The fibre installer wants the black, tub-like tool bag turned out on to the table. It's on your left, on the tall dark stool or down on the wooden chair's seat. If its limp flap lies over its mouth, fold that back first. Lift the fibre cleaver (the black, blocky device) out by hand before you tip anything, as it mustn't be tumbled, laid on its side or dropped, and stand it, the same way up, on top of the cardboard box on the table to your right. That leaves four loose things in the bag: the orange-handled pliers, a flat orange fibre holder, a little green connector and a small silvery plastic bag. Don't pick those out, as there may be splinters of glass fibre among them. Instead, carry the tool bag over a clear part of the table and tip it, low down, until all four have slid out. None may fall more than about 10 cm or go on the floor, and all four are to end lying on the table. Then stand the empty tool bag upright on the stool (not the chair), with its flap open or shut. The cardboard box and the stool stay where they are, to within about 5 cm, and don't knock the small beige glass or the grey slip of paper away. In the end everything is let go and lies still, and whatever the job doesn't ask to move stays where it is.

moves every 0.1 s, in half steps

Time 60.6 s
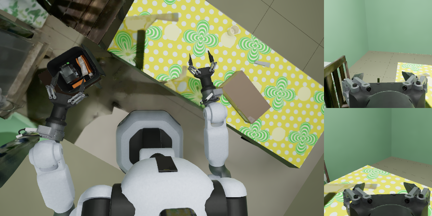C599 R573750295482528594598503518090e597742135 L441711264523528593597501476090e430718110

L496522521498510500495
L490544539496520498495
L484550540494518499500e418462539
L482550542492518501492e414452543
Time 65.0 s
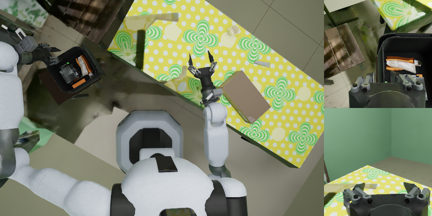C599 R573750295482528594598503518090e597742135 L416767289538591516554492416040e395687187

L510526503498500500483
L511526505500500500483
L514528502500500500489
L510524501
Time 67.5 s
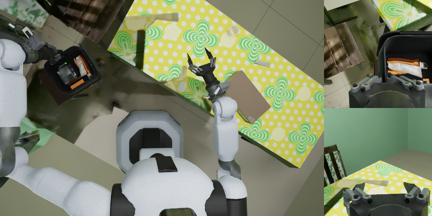C599 R568749296464535587593511534090e610740144 L420766290537592515554492416007e395685190

R481492514488480505500 L532426519502504498494
R477490515487480507495 L545442523502506498495
R469486515487478507495e563474564 L559456526502508498495
R471488513488480505500e567468559 L563464523502508498494e507482527
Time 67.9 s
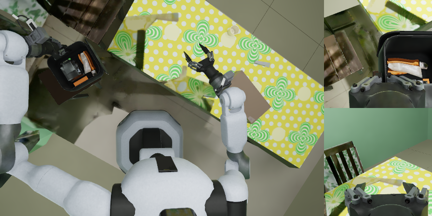C599 R562746299449540576586520547086e619737155 L429757294538592513551492414007e396683194

R471492511488484505500 L561468526502508498494e507480529
R459488510487484507500 L561470528502508500495
R463486512491484507500e561454558 L561472524502506498494
R459486512490486505500 L565474521502508498495
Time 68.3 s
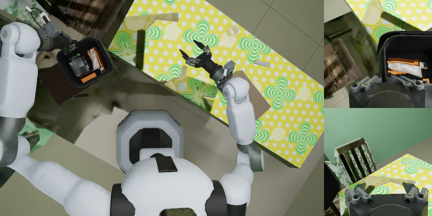C599 R555743301439542567579529554086e630729167 L441753298538592512547492412007e399681200

R441484510487488509500 L567476523502508498495
R445480512489488509500 L567478521502508496494
R447482510491492507500e526460558 L566480519500510498494e518480536
R441482508490496505500e518464558 L567484521500510500494e521476542
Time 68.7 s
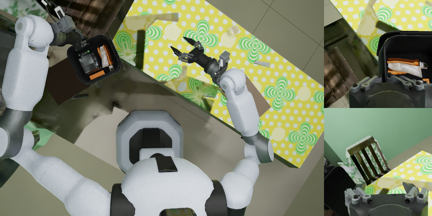C599 R542739303431543559573539556086e635722179 L453752302539592509541492409007e403681207

R442482504490494505500 L563484521502510498495
R448480500490496501495 L562486519502510498494
R448482500490500497495e512460555 L567488521500510498494
R443478494491498495500 L577486522500510498494
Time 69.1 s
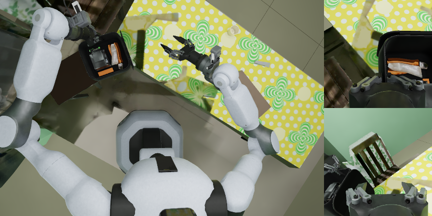C599 R532735303431547555572544554082e636716190 L467751305540592506534492406007e408680214

R461486496494498497500 L552488517502506498494e521478530
R463486492493498495500e504470540 L550488517502508498494e521474530
R461488490491502491500e505458550 L556490520500510500494
R461482490493500491500 L565488521500510498495
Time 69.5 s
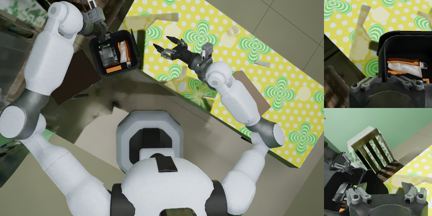C599 R524733301433553552574544550081e636710199 L478751309540591504528492404007e414678221

R462486486493500489500 L566488519500508498494
R460486484491502487500 L565490521502506500494
R462484484493502487500e487460552 L564488517502506498494e534480533
R466486486493502487500e485460552 L566486515502506498494e533478531
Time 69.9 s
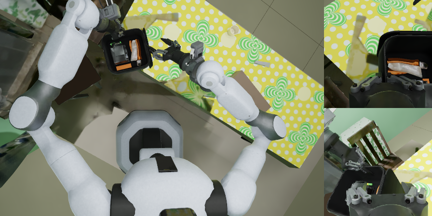C599 R517731299440563549579541545081e633704209 L491752311541591502524492403007e422677228

R470490483490502485500 L564488515
R470488485493502487500 L564488511
R468488481492504481500e468452560 L537488506
R463488476487506475500e458432575 L511486505
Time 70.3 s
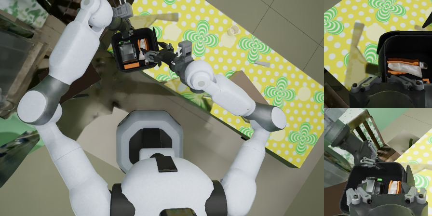C599 R512729295451574546586534539081e626697220 L500752312540592502522492403007e427676231

R457484474485506471500 L501486506e501474506
R457490474483508470500 L503486506e501470506
R455496479483508472495e417418573 L500488504
R460502486485506475495e428412560 L500488504
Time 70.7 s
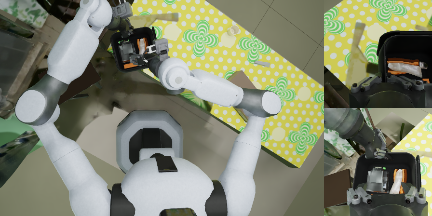C599 R502728288469588537593520530079e611683236 L500751313540592502523493403007e427673232

R475504497490506479500 L504490502
R482512500495504487500 L504494502
R488516503497502492500e477456515 Le503476506
R492518503495502494500e487448513 Le503474506
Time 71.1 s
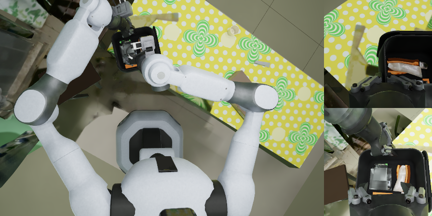C599 R499731288478592533595514527077e603674241 L500750313541591502523492403007e427672232

R497512506497502494500 L496500500
R494514503498502496500
R492514501498502496500e485470508
R492514501497502494500e483462508
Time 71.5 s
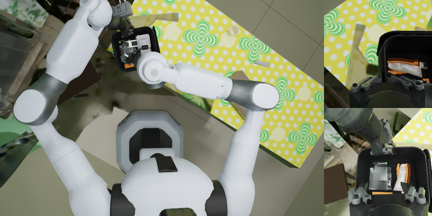C599 R497733288481593531596511526077e600669243 L500750313541591502523492403007e427670232

R496508504 Le502480504
R498504502 Le502482504
L496500500
hold
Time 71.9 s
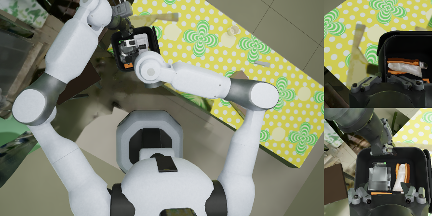C599 R497734288482593531596510526077e598667243 L500750313541591502522493403007e426669232

hold
hold
hold
hold
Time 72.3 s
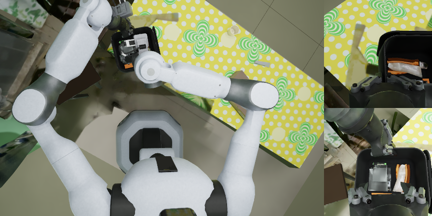C599 R497734289482593531596510526077e598667243 L500750313541591502523492403007e426668232

hold
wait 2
R493524507
R483546514
R483562512
